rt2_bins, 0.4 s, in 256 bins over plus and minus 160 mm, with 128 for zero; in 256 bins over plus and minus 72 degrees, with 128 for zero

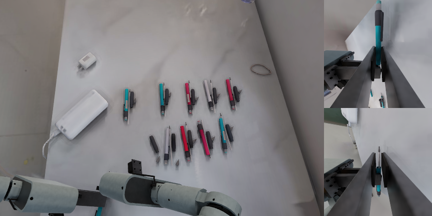R 447 49 40, 13 70 -70, -13 -69 -71, 10. L 409 69 40, -14 -69 -71, 13 70 -71, 9. Camera 439 -73 580, 35 -2 -94, -2 -100 2

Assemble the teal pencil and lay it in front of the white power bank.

0 127 124 132 127 128 127 185 128 128 128 128 128 128 255
